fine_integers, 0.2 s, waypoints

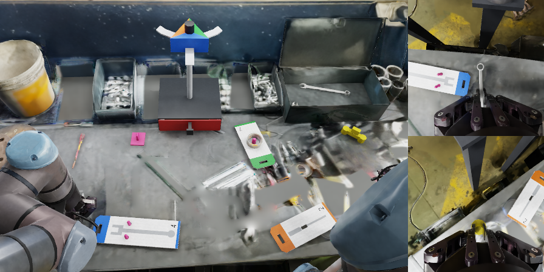R 312 -478 38, -1 1 -100, 55 84 0, 20. L 346 282 34, 0 0 -100, -13 99 0, 11. Camera 5 3 847, 59 -4 -81, -3 -100 3
31159,-47789,3817,-8943,-30045,-63,2044,34649,28204,3394,1982,-31337,-51,1078

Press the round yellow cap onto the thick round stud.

31246,-47878,5419,-8955,-30064,-41,0,34660,28197,3424,1973,-31340,-47,24
